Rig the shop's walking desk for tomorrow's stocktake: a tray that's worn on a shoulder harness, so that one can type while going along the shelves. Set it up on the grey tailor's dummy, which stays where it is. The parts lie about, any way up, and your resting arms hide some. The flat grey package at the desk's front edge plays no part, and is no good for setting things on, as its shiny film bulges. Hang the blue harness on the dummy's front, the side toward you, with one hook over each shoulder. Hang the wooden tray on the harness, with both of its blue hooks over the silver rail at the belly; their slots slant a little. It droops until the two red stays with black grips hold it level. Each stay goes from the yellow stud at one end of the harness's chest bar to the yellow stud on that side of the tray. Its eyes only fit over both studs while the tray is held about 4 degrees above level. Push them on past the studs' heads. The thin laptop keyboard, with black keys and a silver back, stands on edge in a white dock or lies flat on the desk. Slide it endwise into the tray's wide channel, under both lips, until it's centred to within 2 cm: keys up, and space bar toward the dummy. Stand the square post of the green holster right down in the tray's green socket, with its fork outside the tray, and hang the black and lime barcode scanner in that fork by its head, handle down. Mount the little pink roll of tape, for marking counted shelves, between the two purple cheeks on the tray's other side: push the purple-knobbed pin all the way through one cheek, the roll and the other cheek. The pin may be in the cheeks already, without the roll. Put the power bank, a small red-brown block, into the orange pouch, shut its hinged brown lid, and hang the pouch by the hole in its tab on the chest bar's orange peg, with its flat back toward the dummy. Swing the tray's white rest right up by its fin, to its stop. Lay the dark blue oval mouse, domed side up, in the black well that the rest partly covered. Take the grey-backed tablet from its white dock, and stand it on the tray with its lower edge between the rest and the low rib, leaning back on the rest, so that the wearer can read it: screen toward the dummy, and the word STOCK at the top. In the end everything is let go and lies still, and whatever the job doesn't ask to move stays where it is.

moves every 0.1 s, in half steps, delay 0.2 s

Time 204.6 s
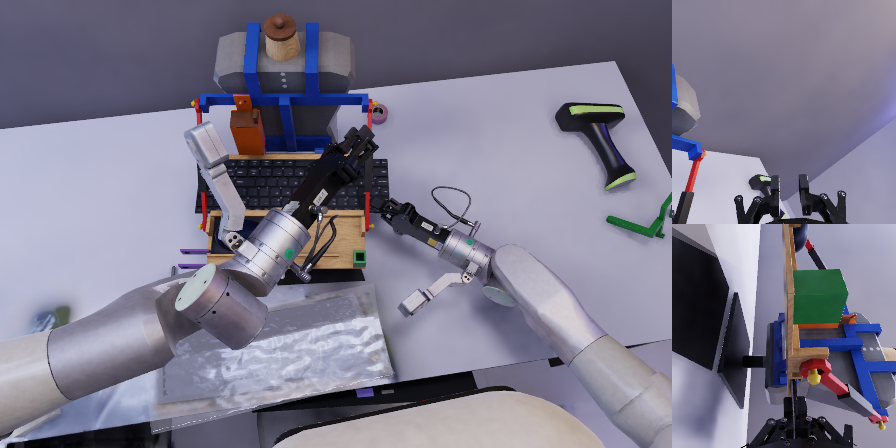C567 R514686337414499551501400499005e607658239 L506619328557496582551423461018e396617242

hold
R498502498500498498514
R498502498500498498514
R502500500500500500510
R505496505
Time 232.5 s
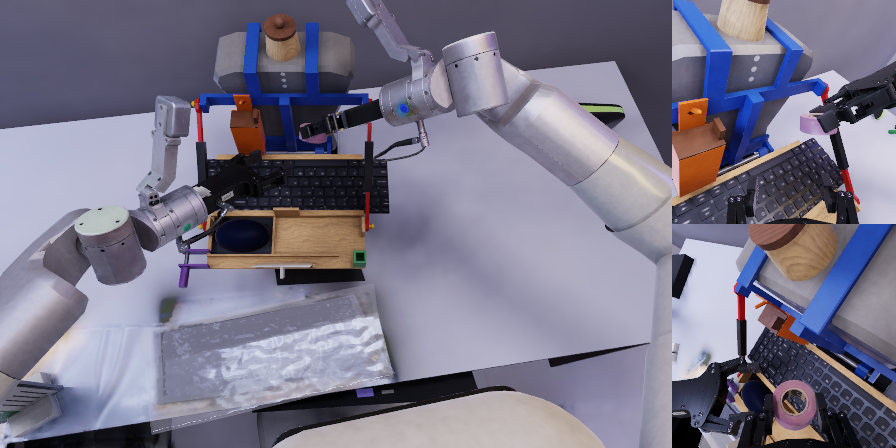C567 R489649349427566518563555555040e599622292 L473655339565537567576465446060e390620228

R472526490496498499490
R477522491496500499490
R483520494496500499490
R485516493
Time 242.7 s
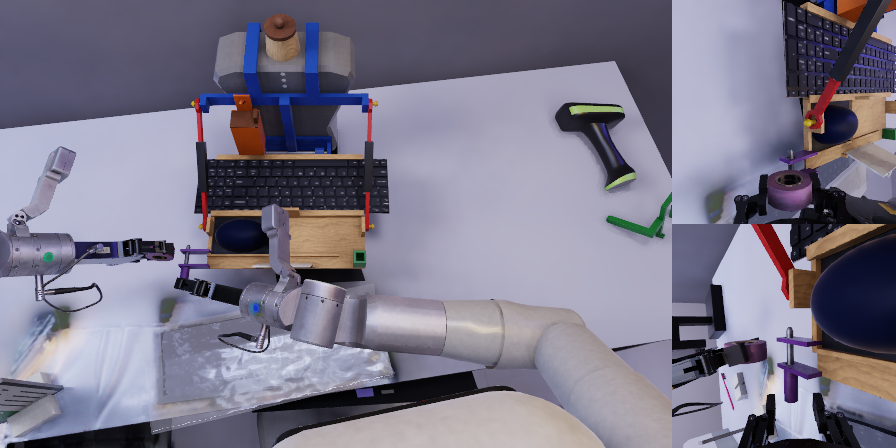C567 R437685298417548529551586501036e571659272 L427678310562574528577436499040e385607216

R491504504
R489504506
R487504505
R487504505
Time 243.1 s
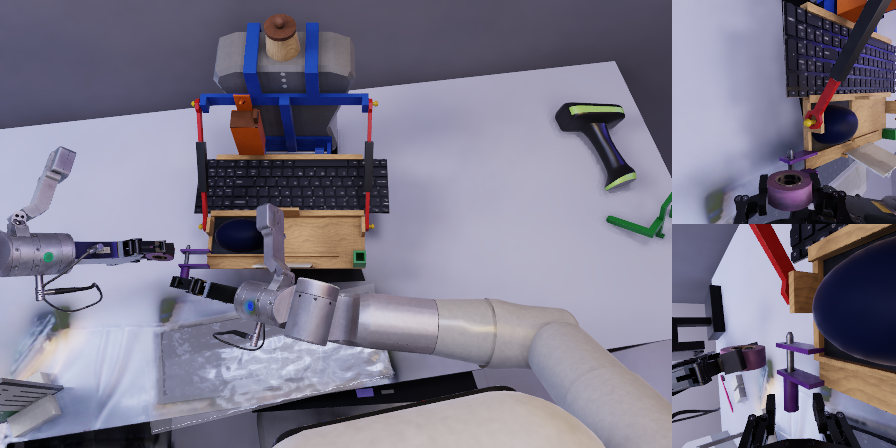C567 R435687300417548529551586501036e568659272 L427678310562574528577436499040e385607216

R491502502
R496500501502498500463
R498498502502498500463
R500500502500500498477
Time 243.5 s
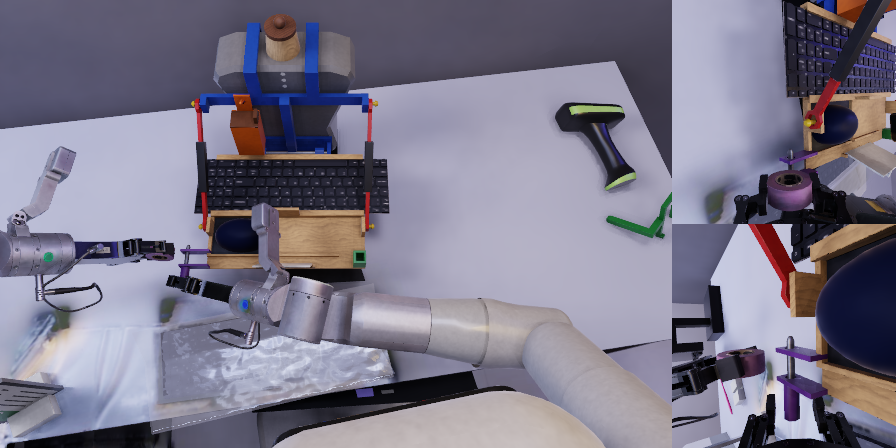C567 R433688300417548529551586501030e567659272 L427678310562574528577436499040e385607216

R502498502500500498486
R502498502500500500486
R500498502500500500486
hold
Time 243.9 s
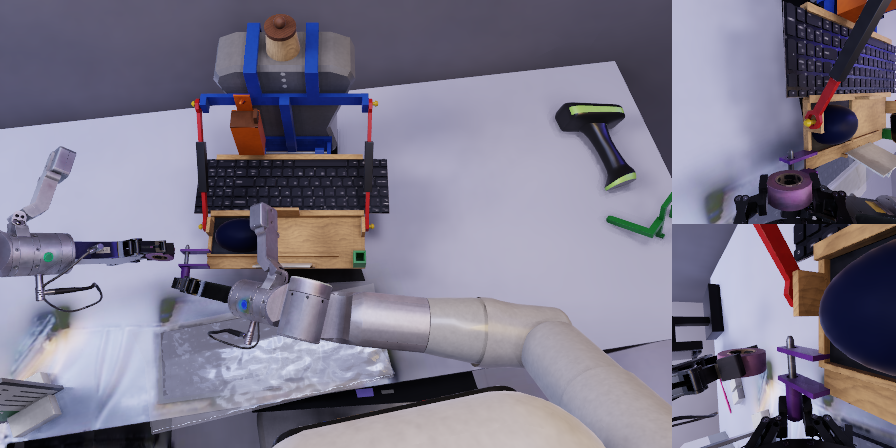C567 R433688300417549529551586502014e566658272 L427678310562574528577436499040e385607216

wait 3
R502498492
R501500484
R500500471
R501500467
R501500469498496502490
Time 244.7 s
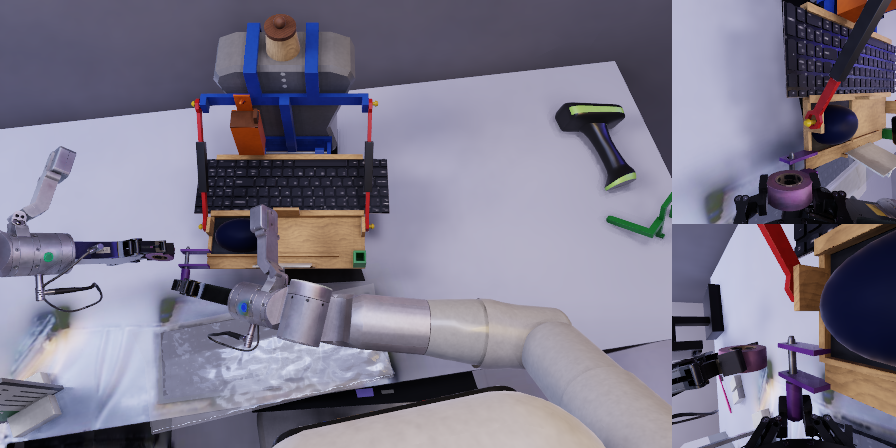C567 R433687298418549529551586502014e566659272 L427678310562574528577436499040e385607216

R500500482
R501502486
R500500484
R500500482
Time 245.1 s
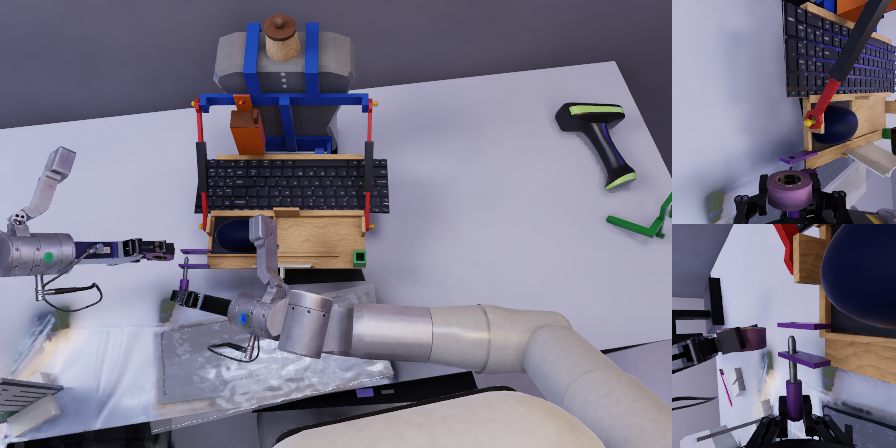C567 R433687294417548528551586502014e567659270 L427678310562574528577436499040e385607216

R500500482
R500500480
R500498484
R500498490
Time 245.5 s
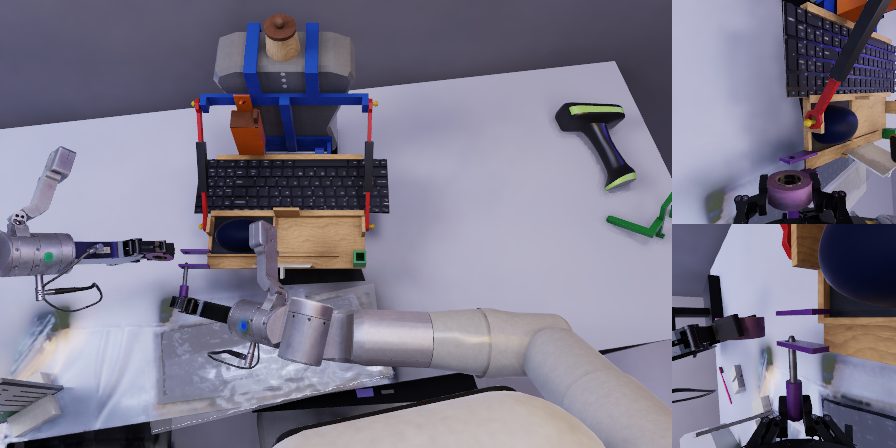C567 R433688292417548528551586502014e567660270 L427678310562574528577436499040e385607216

R499498494
R499500496
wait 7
L502502498499500494490
L502502498500500490490
L498508500499500485490
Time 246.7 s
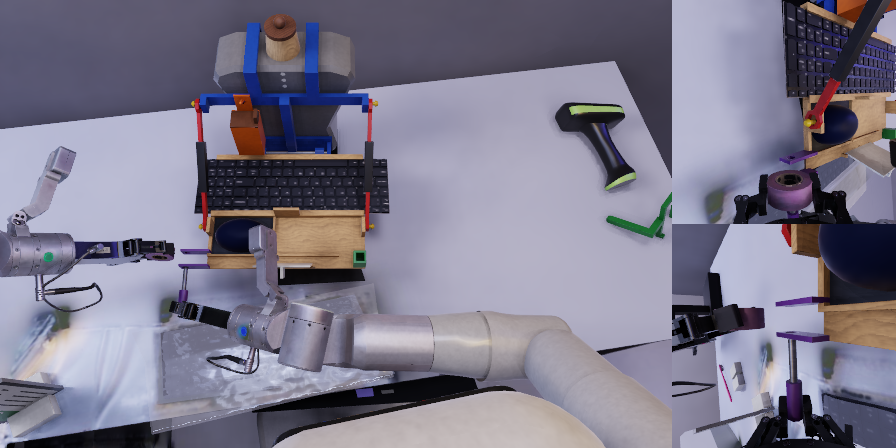C567 R433688290417548527551586502014e567660269 L427677310563573528576435499040e385607217

L500510498498500479490
L502514498497498475490
L502514498496498471490
L502516498497500469490
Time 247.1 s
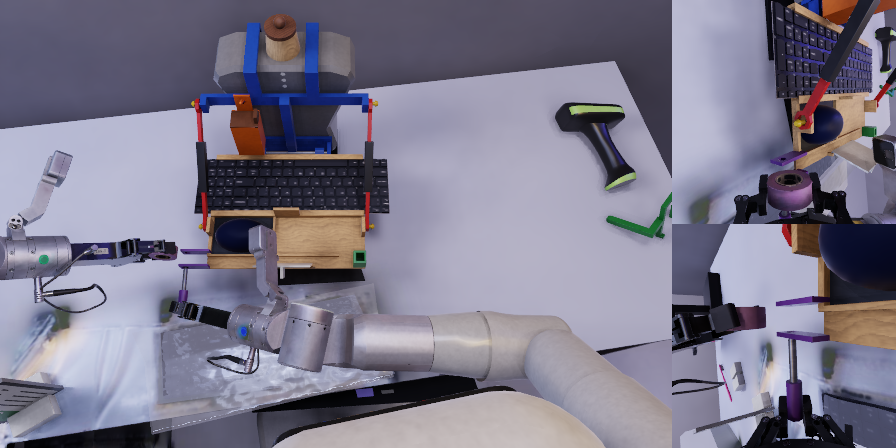C567 R433688290417548527551586502014e567660269 L428677310572563528566425498040e386609219

L500518498497498469490
L502520498496498471490e513516536
L505520497498500473490e514518538
L502516498498500483490
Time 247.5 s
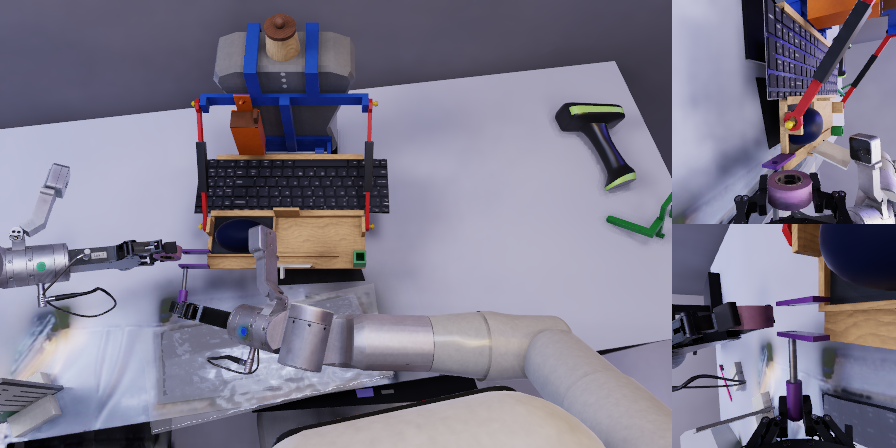C567 R433687290417548527551586502014e567660269 L430678310586544528546411499040e387613224

L502518498497500485490
L506516499500500484490
L509520498498500483490
L507514497497500487490
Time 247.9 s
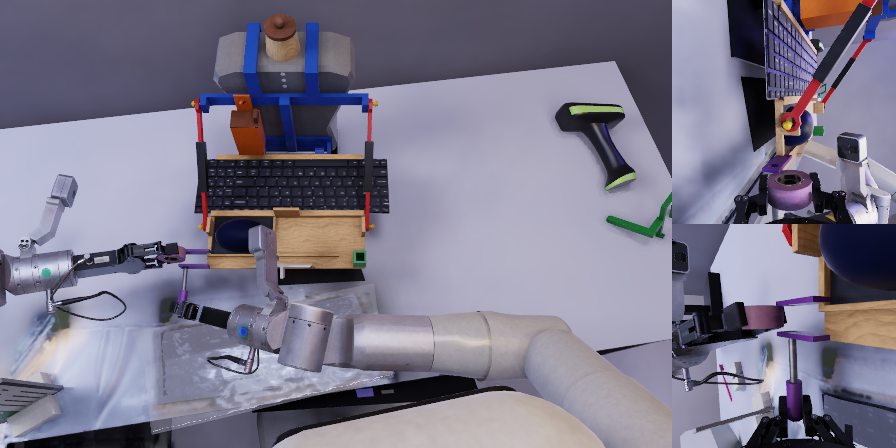C567 R433687290417548527551586502014e567660269 L431680310591530527532405499040e390617229

L509512498498496489490
L504506499500496492490
L500506498e503526486
Le503518488
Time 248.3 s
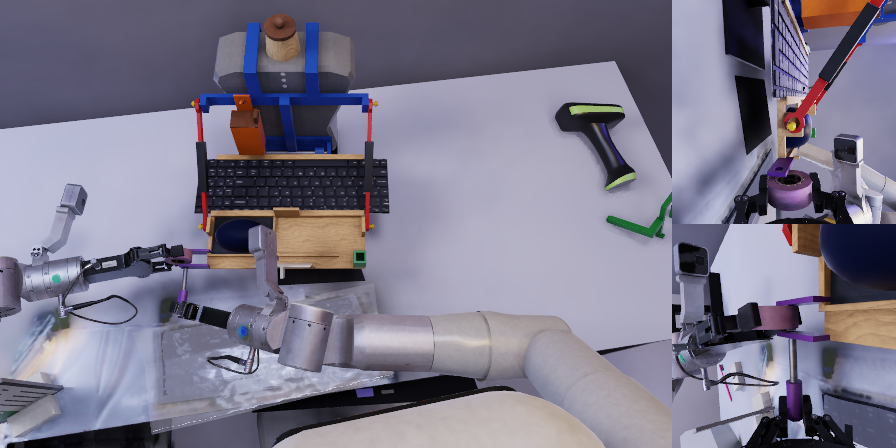C567 R433687290417548527551586502014e567660269 L433682309593522528523403500040e392622231

L497498503
L496500499
L496500499
hold
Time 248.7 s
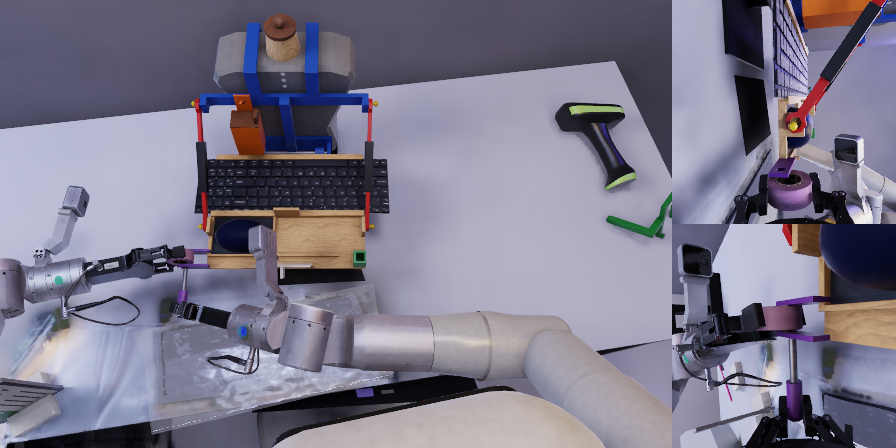C567 R433687290417548527551586502014e567660269 L433683309593522529522403500040e392625229

L496502499
L496502499
L496502499
hold
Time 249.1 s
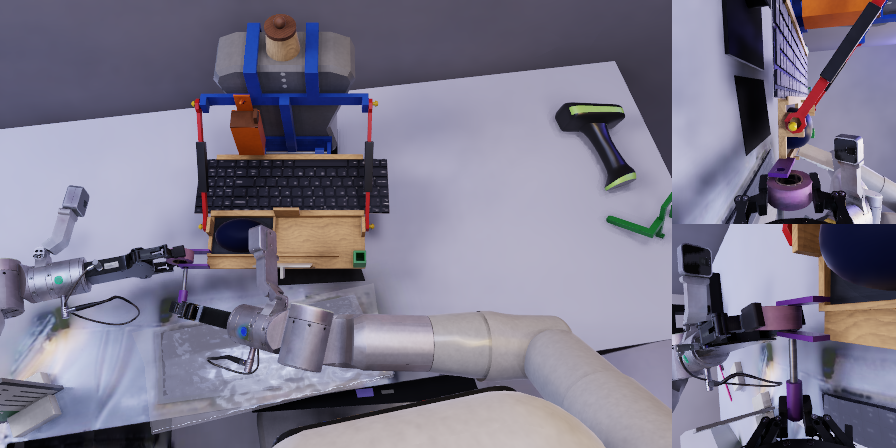C567 R433687290417548527551586502014e567660269 L433683310593522529522403500040e392625229

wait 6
L496496499500500492490
L498492500500494490490
L500496498499496494490
hold
hold
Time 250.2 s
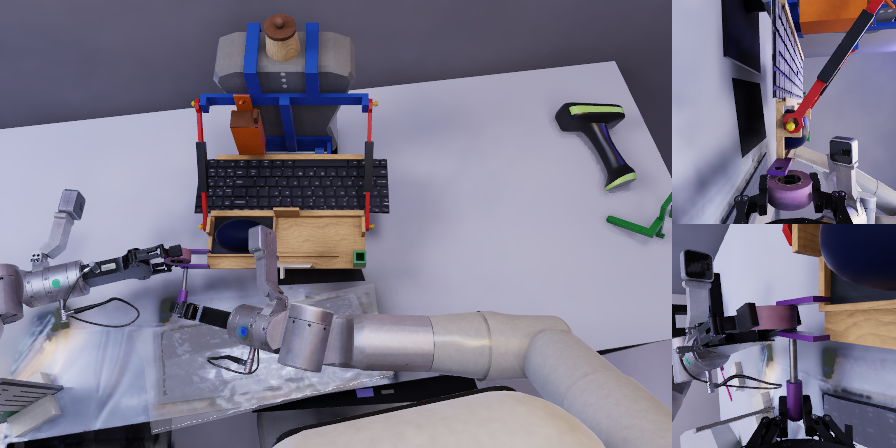C567 R433687290417548527551586502014e567660269 L433682309593518531519402501040e392626228

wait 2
L504506501501502506490
L508510502501504513490
L506504501502504509490
L506504501502506509490
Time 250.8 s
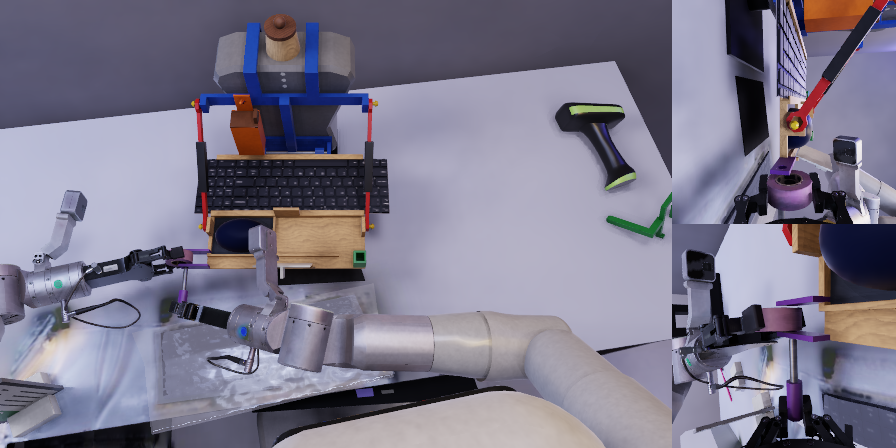C567 R433687290417548527551586502014e567660269 L433683309593521530522402502040e392626227

L508510502501506513490
L509506504502504511490
L506498501
hold
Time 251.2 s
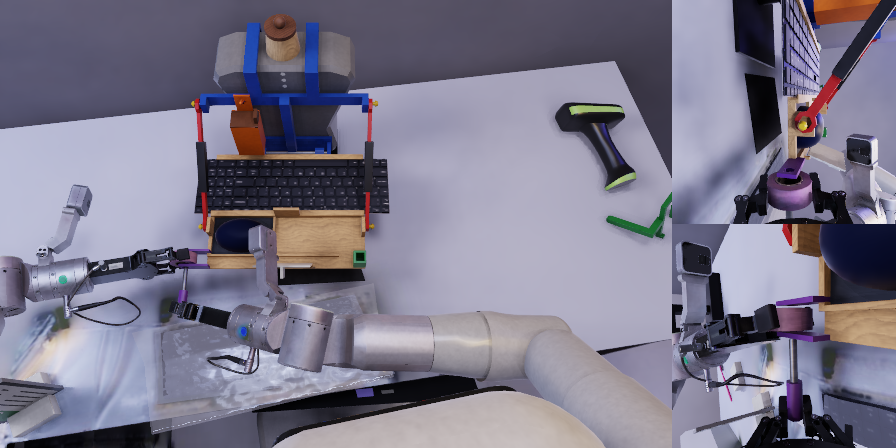C567 R433687290417548527551586502014e567660269 L434685309592528527530404500040e391625228

hold
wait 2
R501500504
R501498506
R501498513
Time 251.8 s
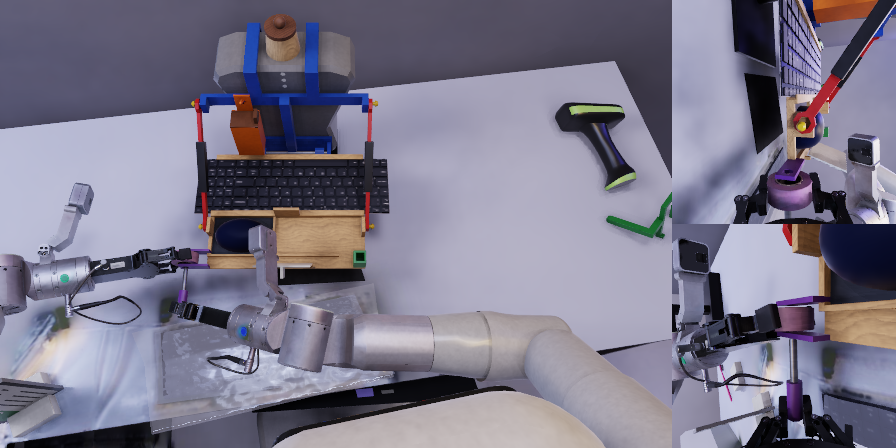C567 R433687290417548527551586502014e567660269 L435685309592529527531405500040e391625227

R502500519498500500490
R502502517
R504502519
R502500521
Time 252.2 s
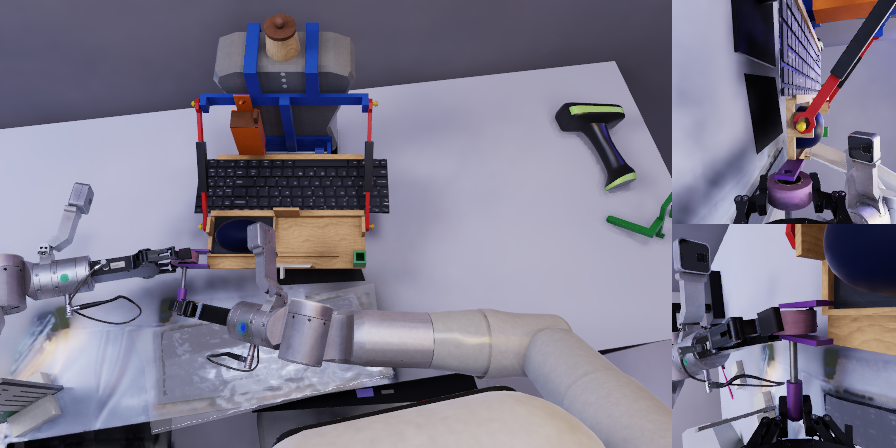C567 R433687291416548526550586502014e567660270 L435685309592529527531405500040e391625227

R502500521
R502500521
R502502521498502500490
R502500521
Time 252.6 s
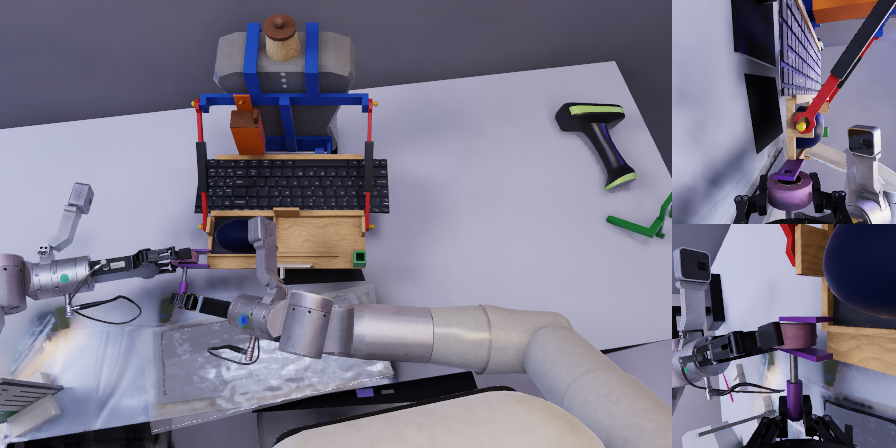C567 R433687293416549526551586501014e567659270 L435685309592529527531405500040e391625227

R502500521
R502500521
R502500519
R502500519
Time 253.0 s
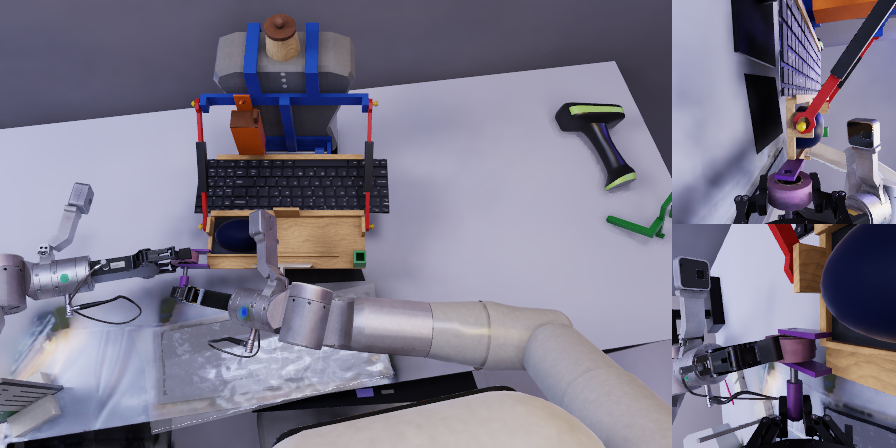C567 R433687296417549526551586501014e567659271 L435685309592529527531405500040e391625227

R502500521498502500490e500488516
R504500521e500488516
R503502515
R502502509
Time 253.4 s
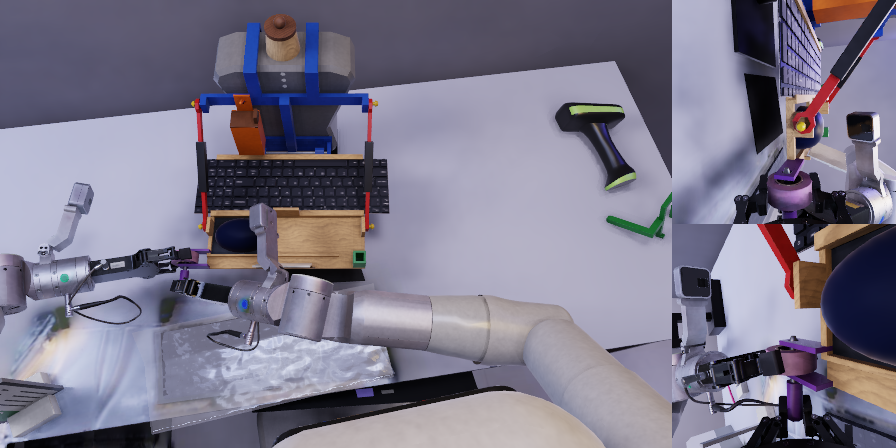C567 R433687299417549526550586499014e567658273 L435685309592529527531405500040e391625227

R503502507
R501502504
R501502504
R501502504
R501502504
R501502504
R501502504
R501502504
R501500504
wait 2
R502500502500500500516 L500500500500500500514
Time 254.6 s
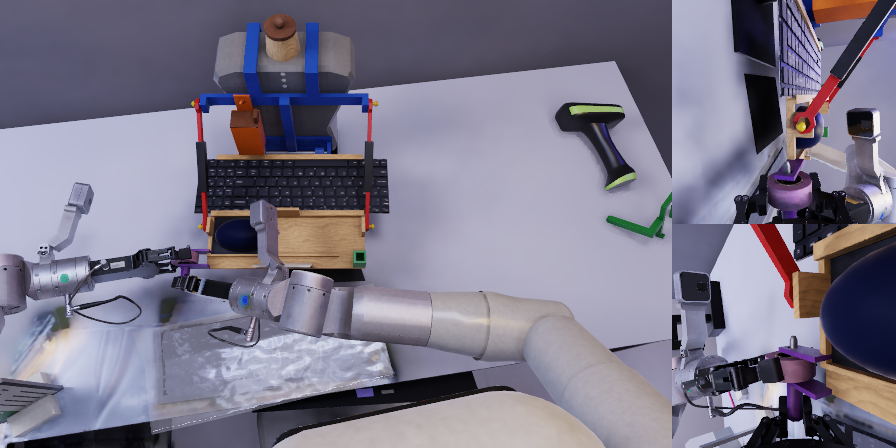C567 R433687300417549526551586500014e567657274 L435685309592529527531405500040e391625227

R502500502500500500516 L500500500500500500512
R502500502500500500513 L500500500500500500510
hold
hold
hold
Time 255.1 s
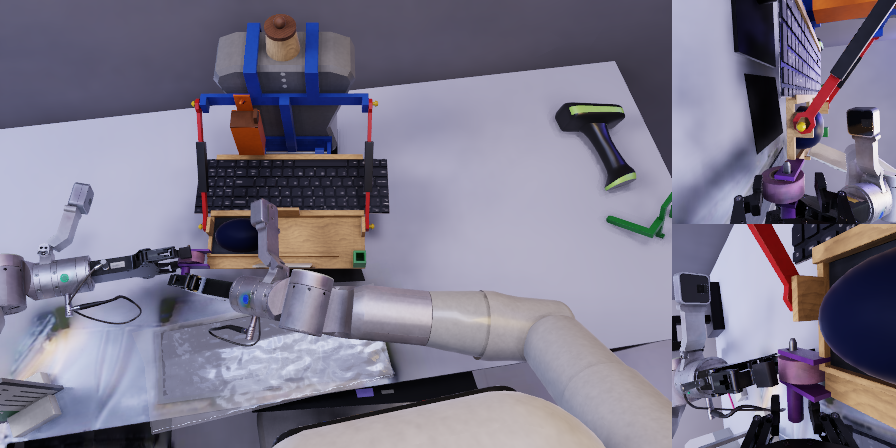C567 R433687300417549526551586500028e567657274 L435685309592529527531405500050e391625227

hold
R511492496 L480494496
R522488493 L465490490
R523486491 L461492491
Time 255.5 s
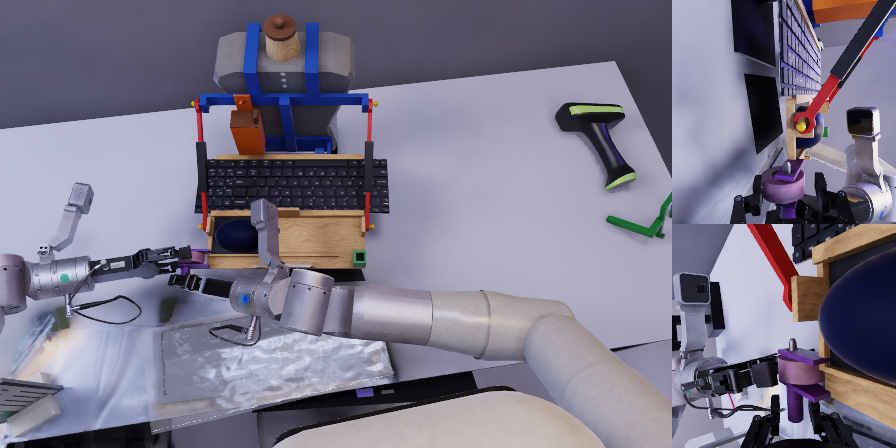C567 R434687300417549526551586500028e567657274 L434684309592529527530405499050e391624227

R518490492 L471494492
R516490493 L487498495
R516492493 L496502499
R514492493
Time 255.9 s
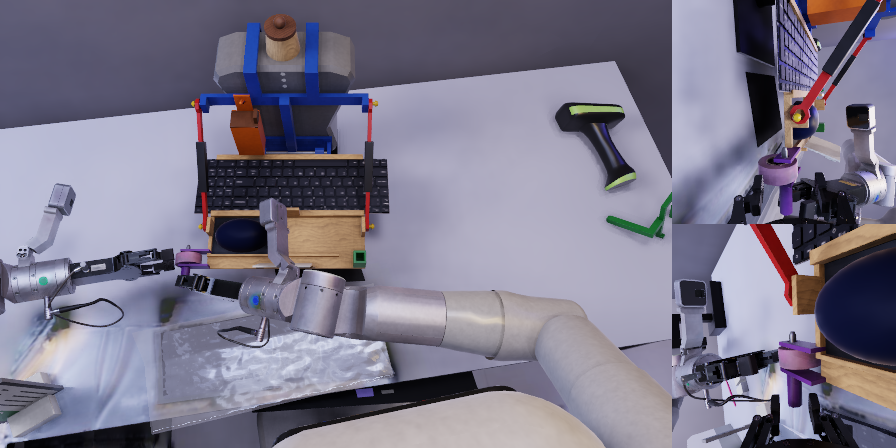C567 R437684299417549526551586500028e571657274 L428682308592529527530405499050e391623227

R514494493
R513494495 Le500488508
R513494495 Le500486508
R510494494
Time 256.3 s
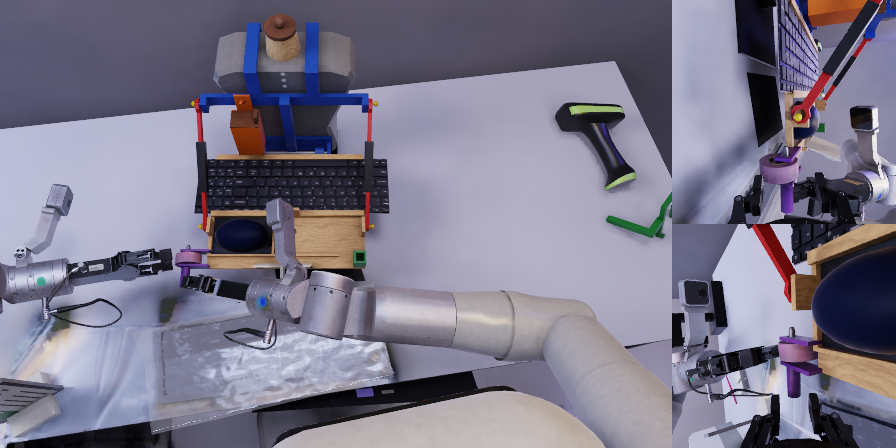C567 R440683298417549526551586500028e574657274 L428682308592529528530405499050e390623227

R505496495
hold
hold
hold
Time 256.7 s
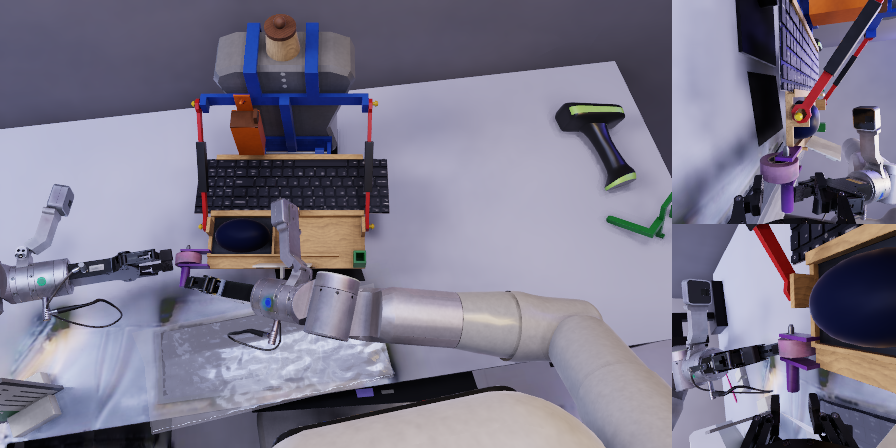C567 R442682298417549526551586500028e576656274 L428683308592529527531405500050e390621228

R514504493502500498505
R527508490505500497505
R549518484510496494500
R563520483514496493500
R572522489516496493500
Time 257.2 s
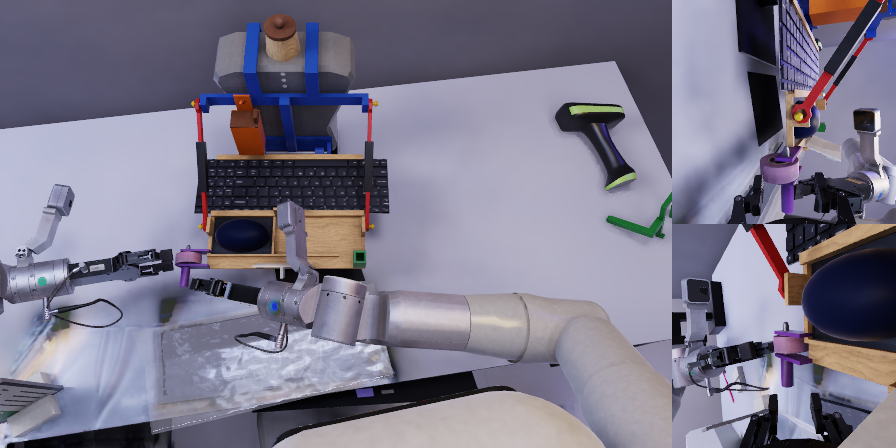C567 R446682297417549527552586502032e580656273 L428683308592529527531405500050e390621228

R572522491514494493500
R575524496514494493500
R553516499510496494500e547490480
R555518502510496492500e546490479
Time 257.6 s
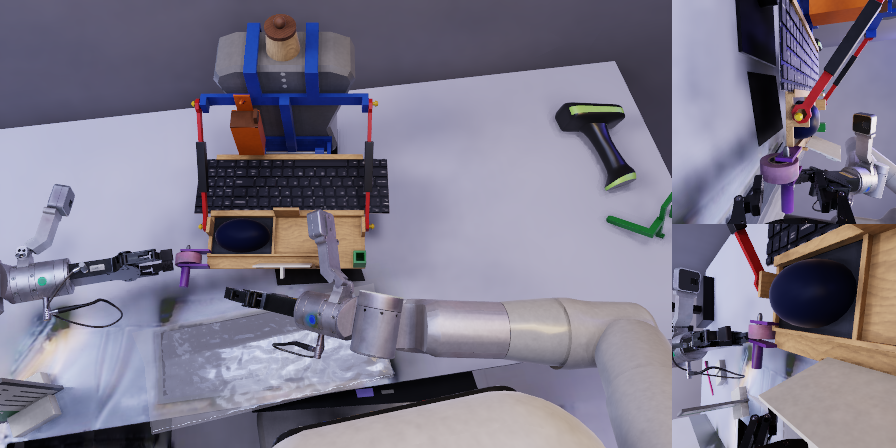C567 R459686295418550530555583513032e592653271 L428683308592529527531405500050e390621228

R563514504512496492500
R574520506514496491500
R553516503510498494500
R553518503510498492500
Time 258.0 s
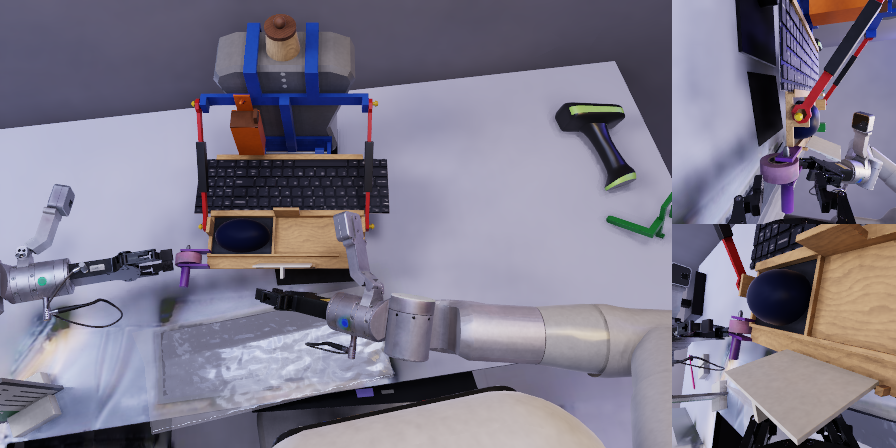C567 R471688296420551532558578522032e603649268 L428683308592529527531405500050e390621228

R562516506514494491500
R574522508515494489500
R554516506510498492500
R554514504510498490500
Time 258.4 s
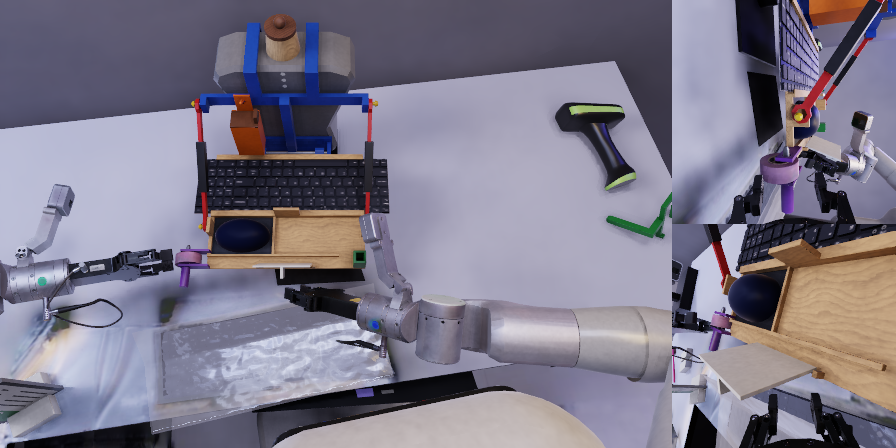C567 R483691298422552534561573531032e612643266 L428683308592529527531405500050e390621228

R562512506513494488500
R574518510515494487500e545460473
R554514508512496490500e532474476
R555512502510498490500
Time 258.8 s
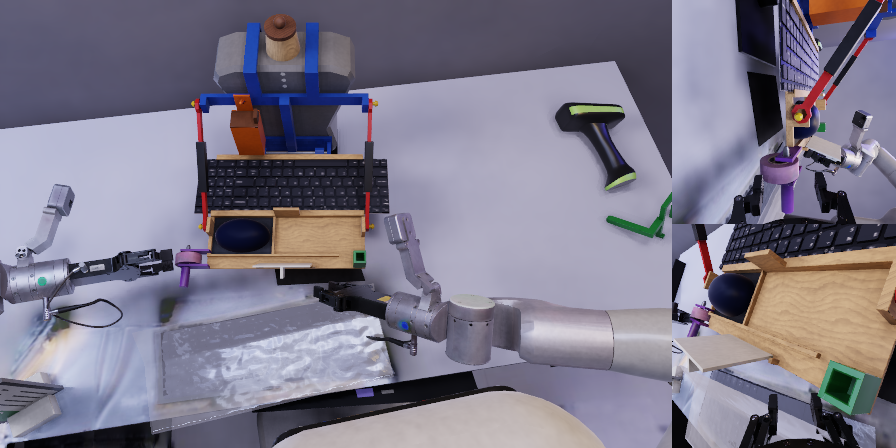C567 R495693300424554537565565539032e620636263 L428683308592529527531405500050e390621228

R565508504515494487500
R575510504518494483500
R551508503513496488500
R548510504513496488500
